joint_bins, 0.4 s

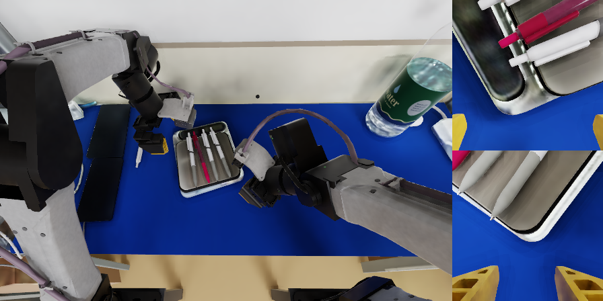R joints 25 81 35 -15 -16 -24, 255 -58 38, 30 45 -84, 81 -59 -3, 42. L joints -6 124 97 -68 17 95, 384 145 47, -12 -28 -95, -98 18 7, 94. Camera 52 0 555, 48 0 -88, 0 -100 0

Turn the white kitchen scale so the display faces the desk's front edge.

132 140 133 129 132 130 114 126 130 123 134 127 126 255
